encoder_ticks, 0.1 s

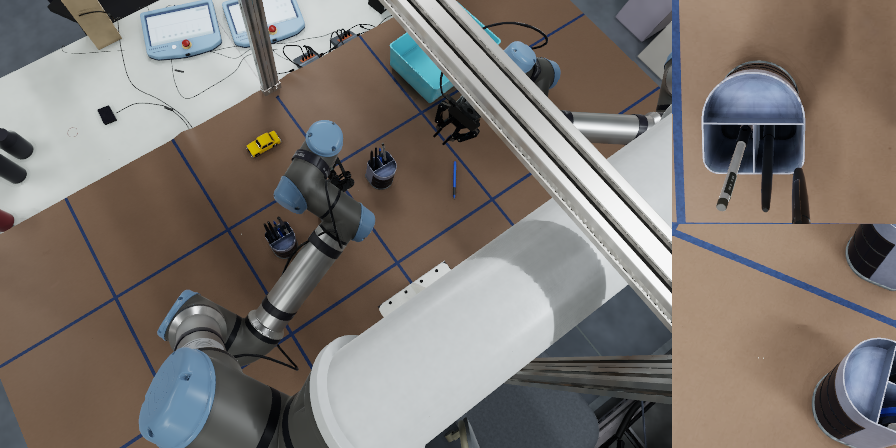R joints 48 -84 120 -61 130 -40, 404 -274 241, 6 43 -90, 94 29 20, 32. L joints -40 -137 -108 -68 -106 117, 495 106 270, 20 2 -98, 2 100 3, 7. Camera 61 329 1361, 25 -17 -95, -56 -83 0
2596,1089,3411,1354,3531,1590,32,1599,484,814,1269,838,3382,7

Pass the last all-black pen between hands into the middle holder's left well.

2551,1069,3402,1220,3450,1344,32,1599,484,814,1269,838,3382,0
